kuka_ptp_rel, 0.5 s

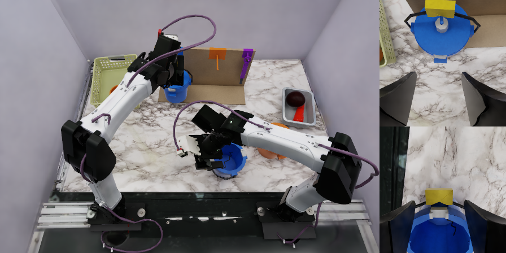R joints 54 92 71 -51 -20 -45, 164 -16 128, -12 44 -89, 97 22 -2, 70. L joints -29 103 100 -40 -18 -17, 438 114 249, 76 -5 -65, -7 -100 -1, 65. Camera -109 44 852, 49 -1 -87, -1 -100 0

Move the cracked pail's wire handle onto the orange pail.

R: PTP_REL {A1 0.17, A2 0.12, A3 -4.94, A4 5.46, A5 0.23, A6 0.46}
R: GRIP(69.7)
L: GRIP(65.6)
